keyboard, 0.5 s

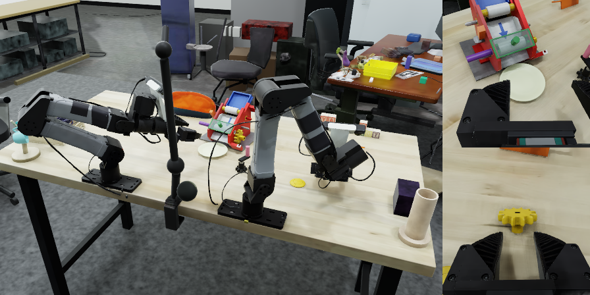R 369 709 1108, 22 52 83, 97 -3 -23, 45. L -105 606 1224, 82 31 49, 52 -1 -86, 93. Camera 740, 0 49 87, 100 0 0

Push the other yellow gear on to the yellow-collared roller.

R> d4 f11 w13
